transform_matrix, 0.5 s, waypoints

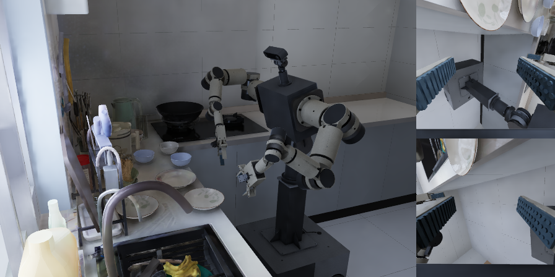R 508 97 113, 18 68 -71, -19 -68 -71, 76. L 540 348 113, 0 -71 -71, 0 -71 71, 75. Base. Camera 1202 1578 832, -36 -87 -34, -92 38 0
right matrix: 0.965 -0.187 0.183 0.508 -0.262 -0.684 0.681 0.097 -0.002 -0.705 -0.709 0.113; gripper: 0.076
left matrix: 1.000 0.002 0.003 0.540 0.004 -0.706 -0.709 0.348 0.001 0.709 -0.706 0.113; gripper: 0.075
base: 0.000 0.000 0.000

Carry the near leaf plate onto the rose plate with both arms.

left matrix: 1.000 0.000 0.003 0.540 0.003 -0.705 -0.709 0.348 0.002 0.709 -0.705 0.113
base: 0.024 0.006 0.000
